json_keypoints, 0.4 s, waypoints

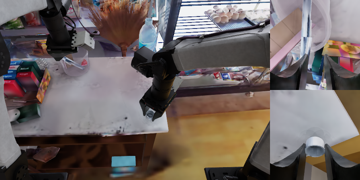R 212 -53 33, 7 1 -100, -62 -78 -5, 31. L 435 286 111, 17 3 -98, -98 -4 -17, 27. Camera -87 18 546, 62 -3 -78, -3 -100 2
{"right": {"points": [203.6, -54.3, 152.4, 227.5, -33.2, 34.0, 195.6, -73.0, 31.4]}, "left": {"points": [414.5, 282.3, 229.2, 411.9, 285.3, 107.0, 458.3, 287.0, 115.1]}}

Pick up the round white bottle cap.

{"right": {"points": [209.4, -53.6, 182.3, 228.8, -11.4, 71.2, 216.4, -26.0, 65.4]}, "left": {"points": [403.9, 258.9, 262.0, 388.4, 239.8, 139.4, 457.9, 244.2, 150.2]}}
